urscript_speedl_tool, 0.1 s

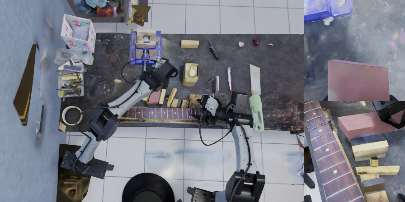R 189 1139 257, -80 51 32, 38 2 93, 67. L 30 1234 427, 9 90 43, 97 2 -24, 42. Camera 1333, 0 97 25, 100 0 0

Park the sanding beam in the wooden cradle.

speedl(in_tool([0.000, 0.000, 0.000, 0.00, 0.00, 0.00]), a=5) # right
rq_move(80) # right
speedl(in_tool([-0.003, 0.000, 0.005, -0.04, 0.04, 0.01]), a=5) # left
rq_move(255) # left
